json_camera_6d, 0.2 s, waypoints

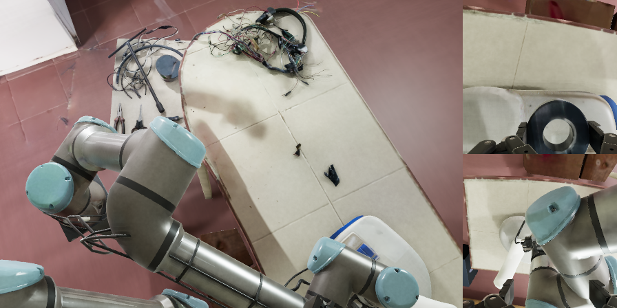R 195 298 654, 42 4 91, -55 -78 29, 87. L 302 345 988, 0 32 95, -66 -71 24, 70. Camera 1149, 0 -32 -95
{"right": {"position": [0.195, 0.298, 0.654], "rotation": [-0.720, 0.619, 0.313, -0.550, -0.784, 0.287], "gripper": 0.087}, "left": {"position": [0.302, 0.345, 0.988], "rotation": [-0.750, 0.627, -0.211, -0.661, -0.711, 0.239], "gripper": 0.070}}

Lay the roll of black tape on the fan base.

{"right": {"position": [0.195, 0.298, 0.654], "rotation": [-0.720, 0.619, 0.313, -0.550, -0.784, 0.287], "gripper": 0.087}, "left": {"position": [0.302, 0.350, 1.008], "rotation": [-0.750, 0.627, -0.211, -0.661, -0.711, 0.240], "gripper": 0.031}}
